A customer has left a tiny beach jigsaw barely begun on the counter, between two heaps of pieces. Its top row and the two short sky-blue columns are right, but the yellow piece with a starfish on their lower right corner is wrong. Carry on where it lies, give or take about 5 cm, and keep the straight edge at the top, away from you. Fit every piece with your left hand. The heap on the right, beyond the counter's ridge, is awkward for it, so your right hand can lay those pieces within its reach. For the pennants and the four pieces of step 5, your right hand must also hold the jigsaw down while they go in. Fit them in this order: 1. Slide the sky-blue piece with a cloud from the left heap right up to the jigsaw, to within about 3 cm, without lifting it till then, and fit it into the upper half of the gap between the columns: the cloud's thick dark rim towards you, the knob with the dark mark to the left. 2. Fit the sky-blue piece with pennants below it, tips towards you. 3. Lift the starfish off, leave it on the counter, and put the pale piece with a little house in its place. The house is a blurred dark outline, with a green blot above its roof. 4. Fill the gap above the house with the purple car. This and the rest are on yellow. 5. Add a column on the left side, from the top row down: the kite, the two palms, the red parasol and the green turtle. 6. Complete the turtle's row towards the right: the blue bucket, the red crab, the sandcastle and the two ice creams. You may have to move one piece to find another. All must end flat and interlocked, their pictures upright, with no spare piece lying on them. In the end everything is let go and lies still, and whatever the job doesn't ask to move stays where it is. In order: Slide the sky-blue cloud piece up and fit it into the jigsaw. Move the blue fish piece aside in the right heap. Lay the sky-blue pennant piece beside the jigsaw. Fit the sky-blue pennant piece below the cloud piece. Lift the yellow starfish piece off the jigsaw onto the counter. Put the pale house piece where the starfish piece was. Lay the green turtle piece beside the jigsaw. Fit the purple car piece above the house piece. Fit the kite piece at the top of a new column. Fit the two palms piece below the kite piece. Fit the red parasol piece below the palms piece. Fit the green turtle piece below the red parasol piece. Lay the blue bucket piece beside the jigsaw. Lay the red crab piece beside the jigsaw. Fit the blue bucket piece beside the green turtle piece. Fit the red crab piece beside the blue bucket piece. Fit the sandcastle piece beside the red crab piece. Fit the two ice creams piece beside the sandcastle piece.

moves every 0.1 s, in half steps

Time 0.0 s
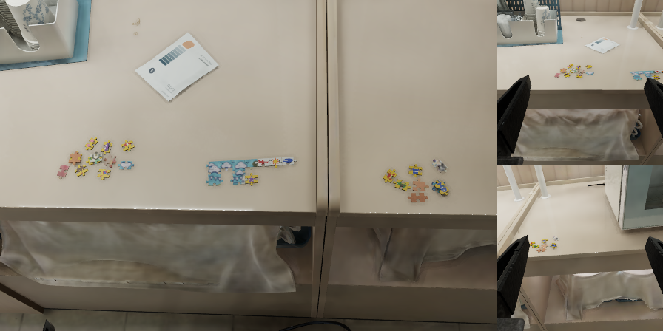C563 R583657276504500600599511496092 L420656286506504600600501494092

R496480506484496501500 L502476506486502499500
R493460513470494504500 L505452510472502498500
R488442533458490505500 L508430531458502499500
R487438549454490505500 L510426549452502499500
R481448576446490504500 L514434583446502500500
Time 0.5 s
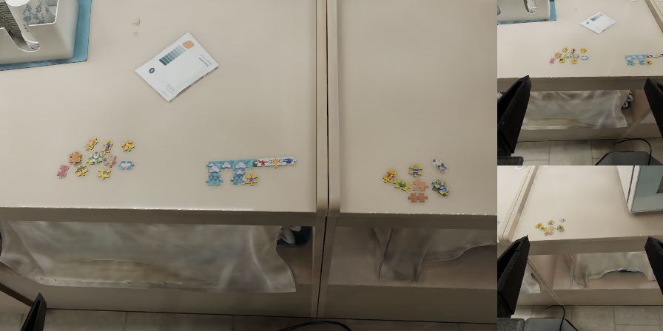C563 R581647283498530595599513498092 L422644293509533594600499491092

R477454596446490502500 L518444607444502500500
R462478607448486500500 L525472623444504502500
R470494610452492499500 L523492627448502504500
R464516607456492497500 L525518625452502503500
R462526607460494497500 L527532624456500503500
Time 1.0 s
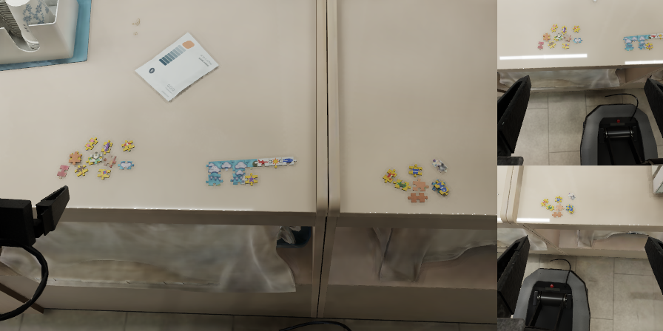C563 R574644306492563577599512501092 L427639318510567574599497489092

R457544599460494497500 L528554616456500505500
R459554595462494495500 L528566612458500505500
R458566585466494494500 L525580600462500505500
R458572581468496494500 L525590594464500507500
R457580571468496494500 L524600580464500507500
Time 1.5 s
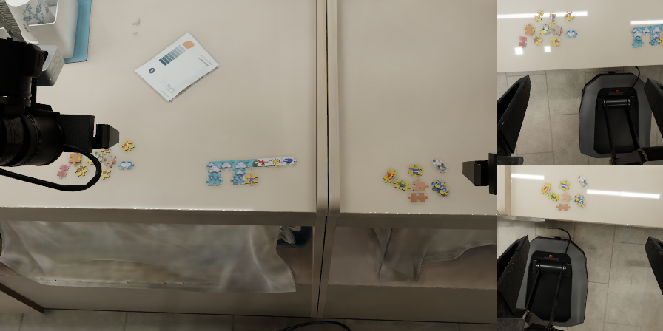C563 R563660330492586550600508502092 L435658346507589544599498489092

R457586565469496492500 L523608575466500506500
R460594555471496492500 L518604559470500506500
R459598549471496492500 L517598547474500506500
R465594537473498494500 L512584533478498506500
R468586530477498494500 L510574527482498505500
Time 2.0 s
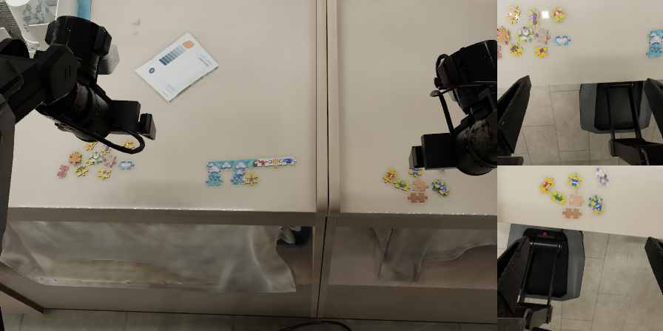C563 R554683342496596528600502504092 L440681357504597523599499488092

R475574520483498493500 L503544516490500503500
R479562516486498495500 L501516508
R488536507492500499500
R496512504 L498496504
hold
